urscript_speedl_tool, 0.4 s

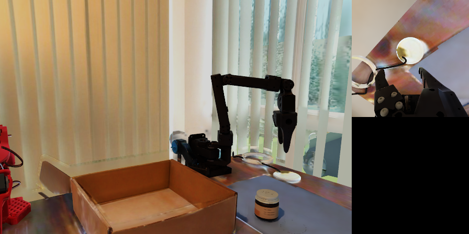R 272 184 704, 7 100 0, -15 1 -99, 52. Camera 265, 0 16 99, 100 -1 0

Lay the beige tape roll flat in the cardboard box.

speedl(in_tool([-0.027, -0.132, 0.022, 0.03, -0.09, -0.55]), a=5)
rq_move(138)
